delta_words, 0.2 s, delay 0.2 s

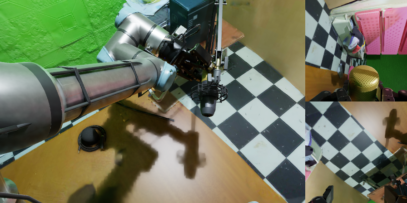R 421 279 180, 7 89 46, -99 0 16, 88. L 162 456 336, 82 30 -49, 25 -96 -16, 50. Camera 842, -2 87 49, 100 3 0

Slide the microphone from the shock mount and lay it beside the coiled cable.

L right 4 up 4 away 31 tipaway 0 close 40
